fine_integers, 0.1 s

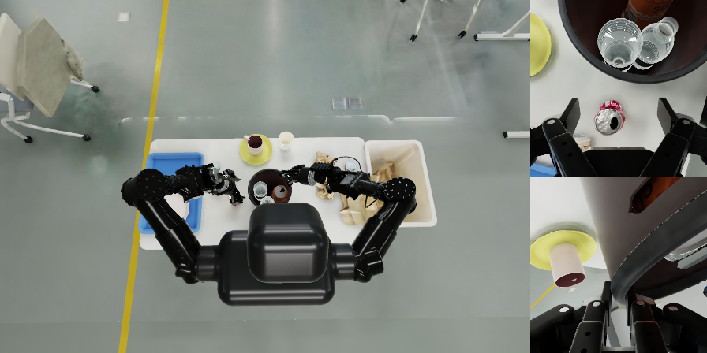R 372 -51 246, 30 70 -64, -70 62 36, 15. L 298 132 259, 10 -39 -92, -96 -27 1, 81. Camera 11 32 1375, 29 0 -96, -1 -100 0
37180,-5120,24607,-8149,22843,8303,1545,29772,13155,25925,22669,-17178,4665,8073

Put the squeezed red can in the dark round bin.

37183,-5115,24613,-8146,22849,8287,1136,29471,17570,20723,23754,-15926,4888,8214
